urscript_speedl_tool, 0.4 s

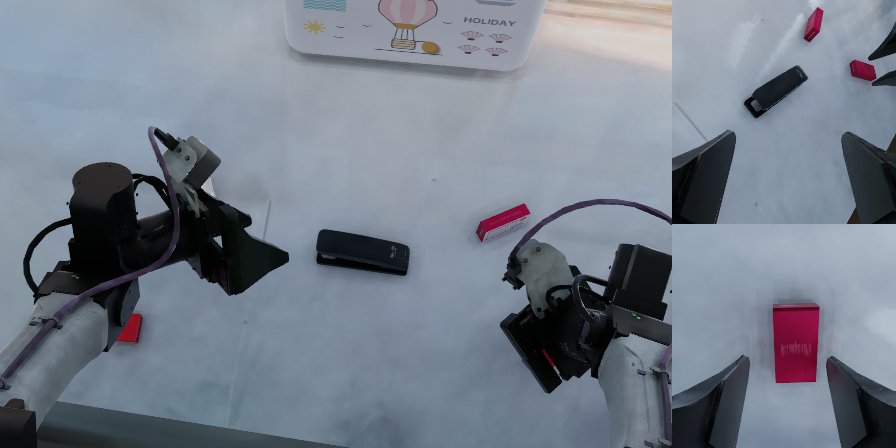R 260 998 289, -30 86 41, 77 -4 64, 63. L -89 886 385, 84 30 45, 54 -46 -71, 87. Camera 1033, 0 91 41, 100 0 0

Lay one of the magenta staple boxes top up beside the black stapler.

speedl(in_tool([-0.009, 0.003, 0.020, 0.04, -0.03, 0.02]), a=5) # right
rq_move(72) # right
speedl(in_tool([0.000, 0.000, 0.000, 0.00, 0.00, 0.00]), a=5) # left
rq_move(0) # left
